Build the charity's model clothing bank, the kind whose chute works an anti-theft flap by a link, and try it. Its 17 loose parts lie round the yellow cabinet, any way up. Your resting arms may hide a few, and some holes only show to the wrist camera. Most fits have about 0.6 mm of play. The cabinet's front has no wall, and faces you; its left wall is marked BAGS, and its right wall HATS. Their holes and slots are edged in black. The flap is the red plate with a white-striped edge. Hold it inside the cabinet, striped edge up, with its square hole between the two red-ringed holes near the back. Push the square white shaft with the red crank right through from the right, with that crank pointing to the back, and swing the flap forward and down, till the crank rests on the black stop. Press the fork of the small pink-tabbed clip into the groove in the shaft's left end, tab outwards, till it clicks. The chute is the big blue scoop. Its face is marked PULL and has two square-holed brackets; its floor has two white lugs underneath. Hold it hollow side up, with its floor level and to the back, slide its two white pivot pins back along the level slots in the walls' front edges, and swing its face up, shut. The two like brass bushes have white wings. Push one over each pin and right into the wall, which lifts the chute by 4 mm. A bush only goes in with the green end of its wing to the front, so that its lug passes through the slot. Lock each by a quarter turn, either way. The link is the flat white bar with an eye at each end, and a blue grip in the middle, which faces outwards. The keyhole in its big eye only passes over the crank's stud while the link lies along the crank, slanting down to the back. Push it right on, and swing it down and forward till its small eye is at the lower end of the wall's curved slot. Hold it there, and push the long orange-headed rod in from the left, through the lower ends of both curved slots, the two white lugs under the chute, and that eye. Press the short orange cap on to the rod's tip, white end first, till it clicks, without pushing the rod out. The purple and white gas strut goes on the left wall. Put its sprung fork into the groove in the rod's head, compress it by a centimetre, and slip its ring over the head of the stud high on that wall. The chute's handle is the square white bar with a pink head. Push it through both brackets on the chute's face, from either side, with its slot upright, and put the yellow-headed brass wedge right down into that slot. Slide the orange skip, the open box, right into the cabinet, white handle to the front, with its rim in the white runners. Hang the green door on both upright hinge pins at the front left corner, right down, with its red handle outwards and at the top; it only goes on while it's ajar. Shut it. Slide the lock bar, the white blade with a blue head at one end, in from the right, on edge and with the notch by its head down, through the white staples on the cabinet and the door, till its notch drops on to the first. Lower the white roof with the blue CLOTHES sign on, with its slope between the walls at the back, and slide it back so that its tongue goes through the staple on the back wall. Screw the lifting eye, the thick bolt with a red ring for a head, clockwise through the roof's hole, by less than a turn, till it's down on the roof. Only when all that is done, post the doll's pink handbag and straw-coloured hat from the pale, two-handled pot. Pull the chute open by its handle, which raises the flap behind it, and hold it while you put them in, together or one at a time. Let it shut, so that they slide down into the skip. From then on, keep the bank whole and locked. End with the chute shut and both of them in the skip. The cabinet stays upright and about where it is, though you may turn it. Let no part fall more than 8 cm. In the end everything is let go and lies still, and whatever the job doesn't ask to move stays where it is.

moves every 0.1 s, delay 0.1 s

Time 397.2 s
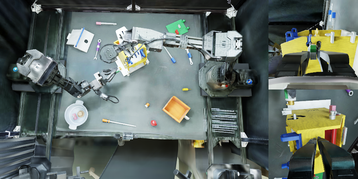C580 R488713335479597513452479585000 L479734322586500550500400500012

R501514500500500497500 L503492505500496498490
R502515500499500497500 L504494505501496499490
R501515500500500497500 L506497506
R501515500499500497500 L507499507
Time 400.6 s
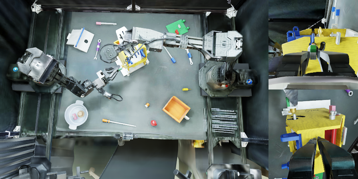C580 R488713335479597513452478585000 L482732324584498554498400500012

R502516499499500496500 L499503503
R502516500499500496500 L499503503
R502516500499500496500 L499504503
R502516500499500496500 L500503502
R502515500499500496500 L499504502
R502515499499500496500 L499503502
R502514500499500496500 L499503502
R502515500499500496500 L499503503
R502516500499500496500 L499504502
R502515499499500496500 L499503502
R502515500499500496500 L499503503
R502515500499500496500 L499504502
R502515499499500496500 L499503502
R502515500499500496500 L499503502
R502515500499500496500 L499503502
R502515500499500496500 L499503502
R502515500499500496500 L499503502
R502515500499500496500 L499502502
R502516500499500496500 L500502502
R502515499499500496500 L499503503
R502515499499500496500 L499502503
R502515500499500496500 L499502502
R502515500499500496500 L499502502
R502515500499500496500 L501502503
R502515500499500496500 L502502504
R502515500499500496500 L504502505
R502515500499500496500 L505501504
R502515500499500496500 L505501503
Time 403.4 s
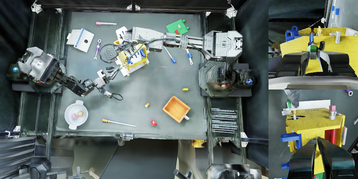C580 R488713335478597513452478585000 L483732325584499554499400500012

R502515500499500496500 L505501503
R502515500499500496500 L504501503
R502515500499500496500 L503501503
R502515500499500496500 L501502502
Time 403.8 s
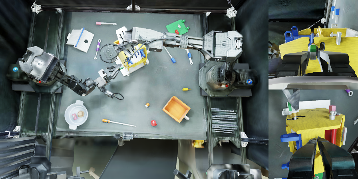C580 R488713335479597513452478585000 L484732326584499553499400500012

R502514500499500496500 L501501501
R502515499499500496500 L501502501
R501515499499500496500
R502515500499500496500 L501501502
R502516500499500496500 L501501501
R502515500499500496500 L501501502
R502515500499500496500 L501501502
R502515500499500496500
R502515500499500496500
R502516500499500496500
R502515499499500496500 L500501501
R502516500499500496500 L500502501
R502515500500500496500 L500501501
R502516500499500496500
R502515500499500496500 L501499500
R502515500499500496500 L501497500501500499490
R502515500499500496500 L501497500
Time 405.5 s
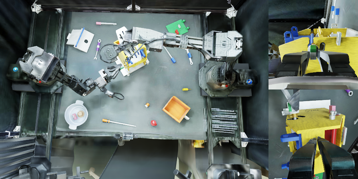C580 R488713335478597513452478585000 L485732326584499554499400499012

R501515500499500496500 L501497500
R502516500499500496500
R502516500499500496500 L501497500
R502514500499500496500
R502514499499500496500 L500498500
R502516500499500496500
R502516499499500496500
R502515500499500496500
R502515499499500496500 L500498500
R501515499499500496500
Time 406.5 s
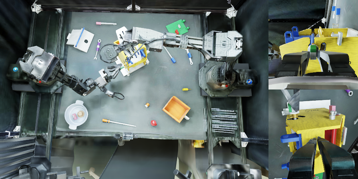C580 R488713335478597513452478585000 L485732326584498554499400498012

R502515500500500496500
R502514500499500496500 L501498499501501499490
R502515500499500496500 L501498499
R502515500499500496500
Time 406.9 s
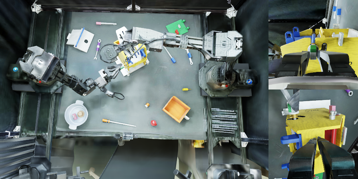C580 R488713335478597513452478585000 L485731326585497553498400498012

R502515500499500496500
R502516500499500496500
R502515500499500496500
R502515500499500496500
R502515500499500496500
R502515500499500496500
R502515500499500496500
R502516499499500496500
R502516500499500496500
R502515500499500496500
R502515500499500496500
R502516500499500496500
R502515499499500496500
R501516499499500496500
R501516499499500496500
R502515499499500496500
R502515500499500496500 L501499501
R502515500499500496500 L502499501
R502515500499500496500 L504500502
R502515500499500496500 L505500502
R502515500499500496500 L505500502
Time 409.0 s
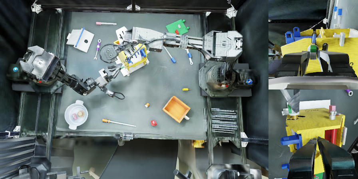C580 R488713335478597513452478585000 L486731326585497553498400497012

R502515500499500496500 L505500502
R502515500500500496500 L506499502
R502515500499500496500 L506499502
R502515500499500496500 L505499502
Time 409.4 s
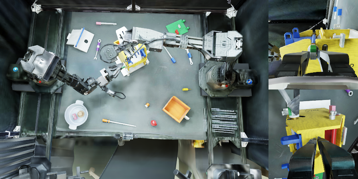C580 R488713335478597513452478585000 L487731327585497553498400498012

R502515500499500496500 L506499502
R502515500499500496500 L504499502
R502515500499500496500 L503500501
R502515500499500496500 L502500501
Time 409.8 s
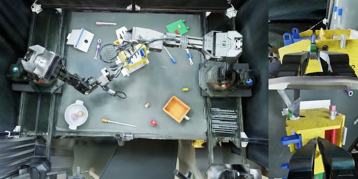C580 R488713335479597513452478585000 L488731327585497553498400497012

R502515500499500496500 L502500501
R502515500499500496500 L503500500
R502515500499500496500 L502500501
R502515500499500496500 L502499500
R502515500499500496500 L503499501
R502515500499500496500 L503499501
R502515499499500496500 L502499500
R502515500499500496500 L502500501
R502516500499500496500 L502500501491500495490
R502516500499500496500 L502500501483500489490
R502515500499500496500 L503499500477500486490
R502516500499500496500 L503500500476500486490
R502516500499500496500 L503500500476500486490
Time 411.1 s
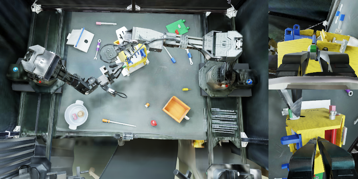C580 R488713335479597513452478585000 L488732327585497553486402517012

R502516500499500496500 L503499500475500486490
R502516500499500496500 L503499501475499486490
R502515499499500496500 L503499501475499486490
R502515499499500496500 L503499501475499486490
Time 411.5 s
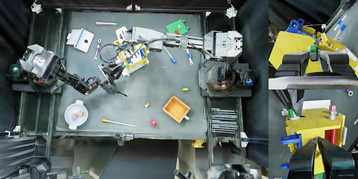C580 R488713335479597513452478585000 L488732327584499554470416545012

R502516500499500496500 L503499501475500486490
R502514500499500496500 L503499500475500485490
R502515499499500496500 L503499501475500486490
R502515500500500496500 L502499501475500486490
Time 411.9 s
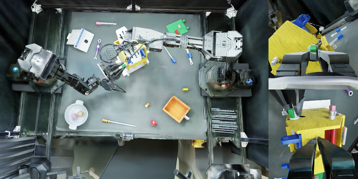C580 R488713335479597513452478585000 L488733327584501554457440567012

R502515499499500496500 L503498500476500486490
R501514500499500496500 L502498500476500486490
R501514500499500496500 L502498500476500486490
R501515499499500496500 L502498500476500486490
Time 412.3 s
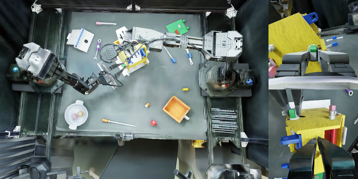C580 R488713335479597513452478585000 L489733326584503554449471581012

R501514500499500496500 L501499500476501487490
R501514499499500496500 L501498501485501492490
R501514499500500497500 L501498501494500497490
R501514500499500497500
